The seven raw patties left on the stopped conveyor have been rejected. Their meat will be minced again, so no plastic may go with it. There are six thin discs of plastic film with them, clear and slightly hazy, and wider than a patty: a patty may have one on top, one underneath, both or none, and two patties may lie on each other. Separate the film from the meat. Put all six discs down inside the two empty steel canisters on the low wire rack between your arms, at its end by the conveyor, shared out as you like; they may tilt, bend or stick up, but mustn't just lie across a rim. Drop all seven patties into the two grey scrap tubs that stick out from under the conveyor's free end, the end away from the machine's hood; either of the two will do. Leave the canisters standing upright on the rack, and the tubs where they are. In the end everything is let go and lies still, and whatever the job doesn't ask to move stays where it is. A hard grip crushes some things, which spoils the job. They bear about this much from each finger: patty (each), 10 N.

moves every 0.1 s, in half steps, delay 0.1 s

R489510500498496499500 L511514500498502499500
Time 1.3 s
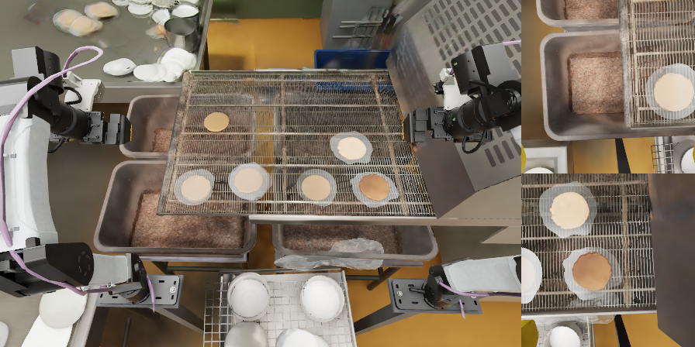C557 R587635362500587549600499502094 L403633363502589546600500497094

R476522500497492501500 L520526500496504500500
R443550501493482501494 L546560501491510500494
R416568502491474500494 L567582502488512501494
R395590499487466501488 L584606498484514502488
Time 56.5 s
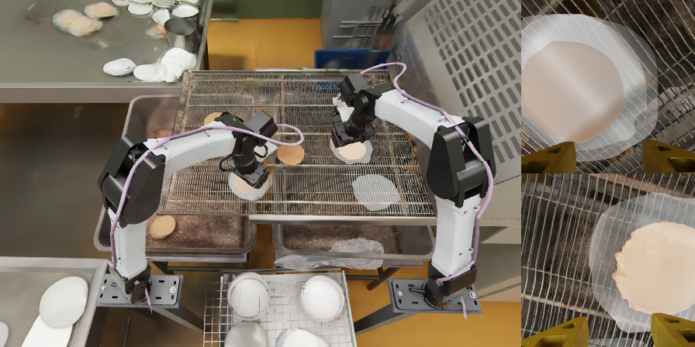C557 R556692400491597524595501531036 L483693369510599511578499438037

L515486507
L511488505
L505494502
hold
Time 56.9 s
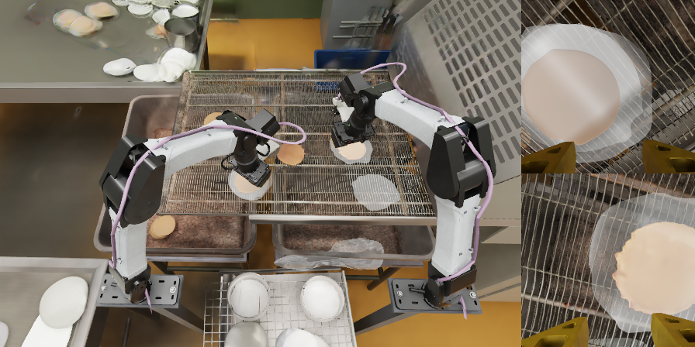C557 R556692400491597524595501531036 L485691370511599512578499438037

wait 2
R496510500 L506508496
R490520502 L512518492
R480544506 L525540483
R470564508 L534560478
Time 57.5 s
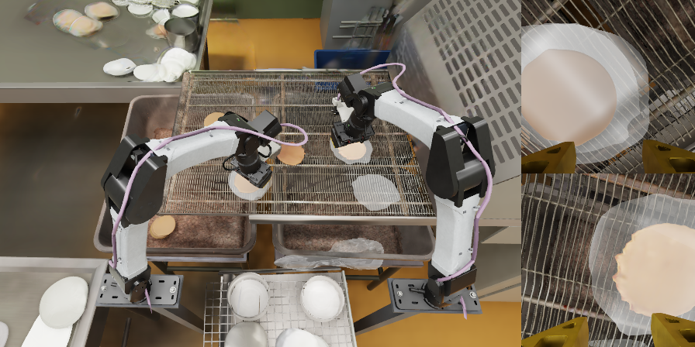C557 R555693401491597524595501531036 L487692369511599513578500438037

R475568506 L524570476
R477564498 L508572477496498505500
R485546495 L495558487496498505500
R490536493 L490544493
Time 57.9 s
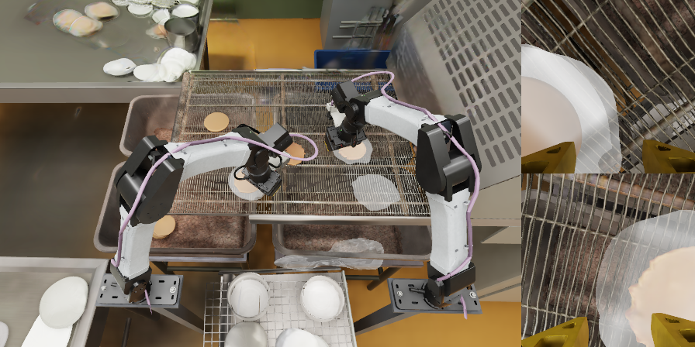C557 R552702404491597524595501530036 L493700367512598514578499437037

R493524490 L490530493
R495520487 L488524492
R495518487 L488520492
R493518486 L488518492
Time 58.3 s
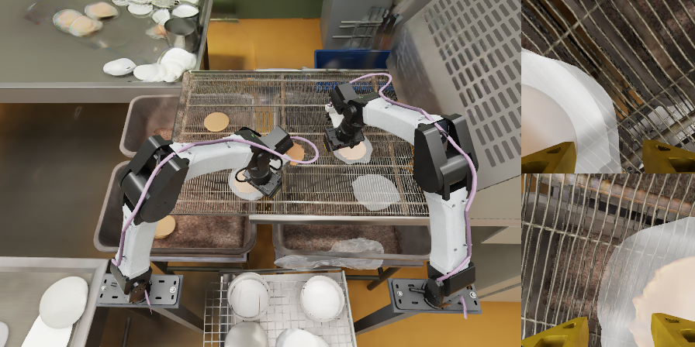C557 R552704404491596525595502530036 L493702367512598513578499437037

R495518487 L488518492
R495518487 L488518492
R496516485 L488516492
R499512488 L493510497
R500506496 L496504498
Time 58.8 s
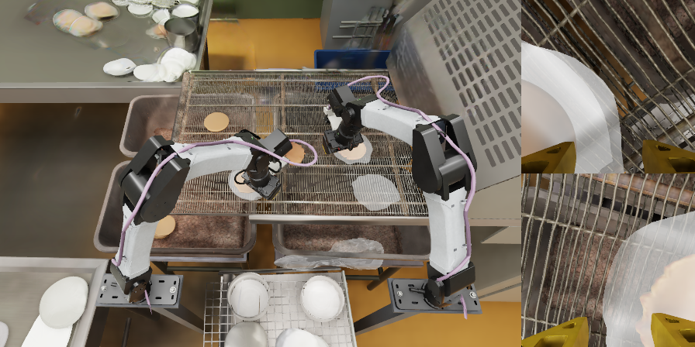C557 R551706403491597524595501531036 L492705366510599512578500437037

hold
hold
hold
hold
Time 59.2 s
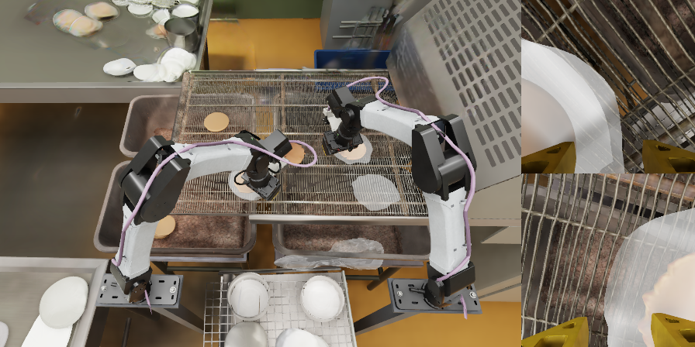C557 R551706403492597524595501531036 L492705366510599512578500437037

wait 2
R500500500500500500494 L500498500500500500494
R500500500500500500494 L500500500500500500494
R500500500500500500488 L500500500500500500488
R500502500500500500488 L500500500500500500488
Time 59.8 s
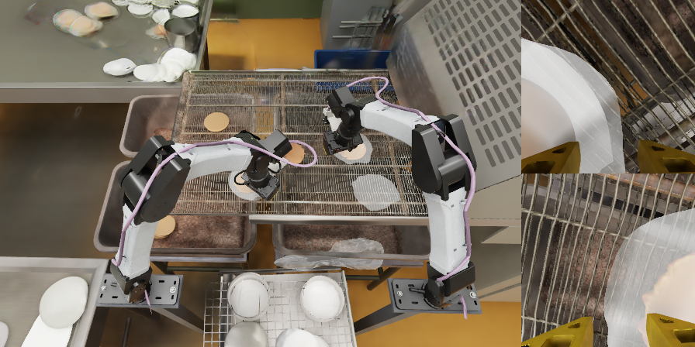C557 R551706403492597524595501531026 L492705366510599512578500437027

R500502500500500500488 L500500500500500500488
R501502498500500500489 L500500500500500500488
R501486498500500500491 L500486500500500500490
R500470500500500500493 L500470500500500500493
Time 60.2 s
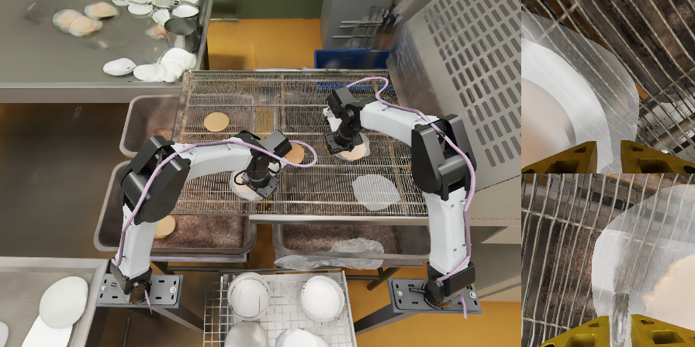C557 R551707403492597524595501531009 L492705366510599512578500437009

R500430500502500501495 L500432500501500498495
R498388505505500502495 L505390504504500495495
R494340513515500507495 L511342509515500485495
R494306513522500510504 L513310510523500478504
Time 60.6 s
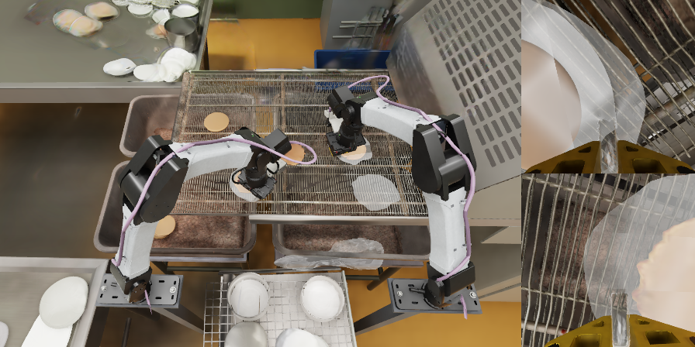C557 R553701398495599515595500531008 L489698364505600508578501437008

R496298509526500511500 L507312508524500476500
R496308509527500512500 L505332504523500478500
R497350507524500511500 L502380501516500483500
R498388504518500508500 L503410499513500486500
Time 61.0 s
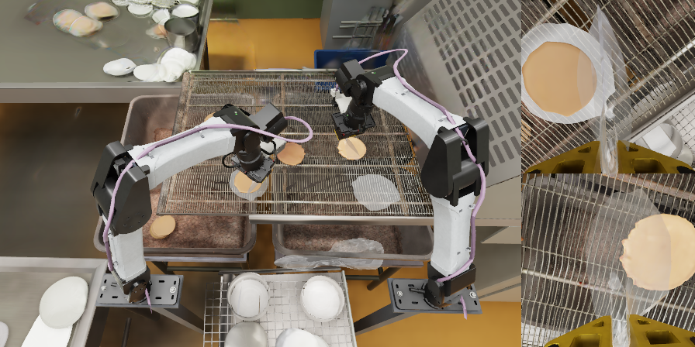C557 R553679398493597521595500531008 L488675363513598516578500438008

R498420504515500507500 L506438501509500489500
R498434505515500507500 L506448501509500491500
R498438505515500507500 L508452501509500491500
R498440505513500506500 L508452501509500491500
